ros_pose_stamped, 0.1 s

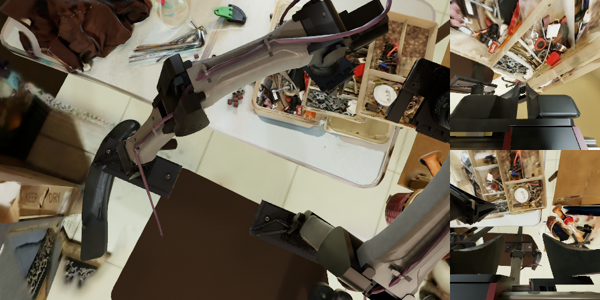R 268 -277 316, 48 -1 -88, 0 -100 1, 87. L 324 -154 188, 18 -28 -94, 82 -49 30, 14. Camera 9 -19 853, 14 6 -99, 39 -92 0
right_pose: {position: {x: 0.2684, y: -0.2769, z: 0.3157}, orientation: {x: 0.969, y: 0.003, z: 0.246, w: 0.005}}
right_gripper: {position: 0.0870}
left_pose: {position: {x: 0.3244, y: -0.1539, z: 0.1881}, orientation: {x: 0.864, y: 0.476, z: 0.014, w: 0.167}}
left_gripper: {position: 0.0141}

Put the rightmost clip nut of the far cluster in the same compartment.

right_pose: {position: {x: 0.2684, y: -0.2769, z: 0.3159}, orientation: {x: 0.969, y: 0.003, z: 0.247, w: 0.005}}
left_pose: {position: {x: 0.3265, y: -0.1597, z: 0.1488}, orientation: {x: 0.867, y: 0.481, z: 0.018, w: 0.131}}
left_gripper: {position: 0.0104}
